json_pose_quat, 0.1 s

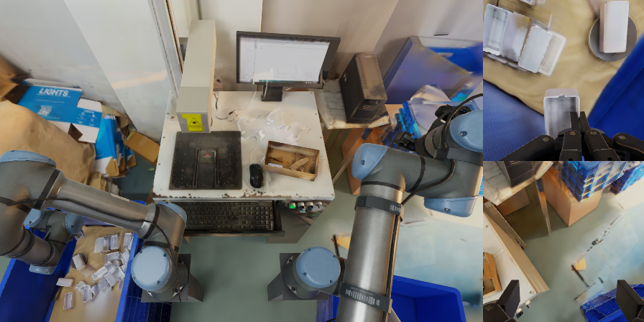R 269 -519 416, 39 -28 -88, -60 -80 -1, 88. L 219 763 -206, 5 4 -100, -57 82 1, 2. Camera -129 -2 1048, 51 -2 -86, -1 -100 2
{"right": {"position": [0.269, -0.519, 0.416], "rotation": [0.074, 0.918, -0.308, 0.238], "gripper": 0.088}, "left": {"position": [0.219, 0.763, -0.206], "rotation": [0.029, -0.296, 0.955, 0.012], "gripper": 0.002}}

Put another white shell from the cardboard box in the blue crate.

{"left": {"position": [0.215, 0.771, -0.246], "rotation": [0.036, -0.297, 0.954, 0.011], "gripper": 0.000}}
